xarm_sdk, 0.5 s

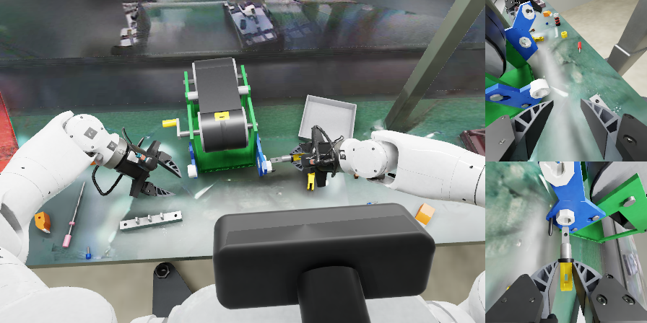R 473 -125 85, 44 55 -71, 82 8 57, 16. L 411 205 83, -12 -66 -74, -93 34 -16, 56. Camera 11 48 872, 50 -3 -87, -5 -100 0
right.set_servo_cartesian([473.1, -125.1, 84.9, 141.1, -24.2, 113.9])
right.set_gripper_position(152)
left.set_servo_cartesian([410.8, 204.8, 83.5, -168.0, -40.5, -118.3])
left.set_gripper_position(526)

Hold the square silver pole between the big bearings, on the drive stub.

right.set_servo_cartesian([473.2, -125.2, 85.0, 141.1, -24.3, 113.9])
right.set_gripper_position(0)
left.set_servo_cartesian([383.1, 241.9, 73.2, -171.8, -17.5, -152.9])
left.set_gripper_position(532)
